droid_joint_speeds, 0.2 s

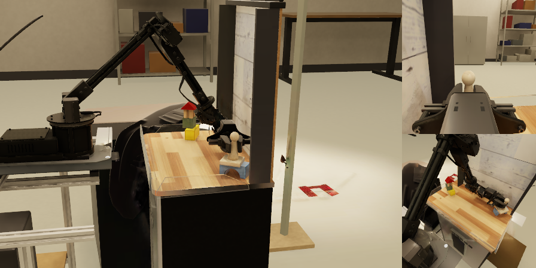R joints 8 49 7 -80 96 145, 343 -118 66, -7 -100 3, -100 7 1, 19. Camera 106 -993 375, 18 94 -30, 98 -18 0

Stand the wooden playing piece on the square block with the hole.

[-0.01, 0.02, -0.04, 0.01, 0.03, 0.00, 0.00]
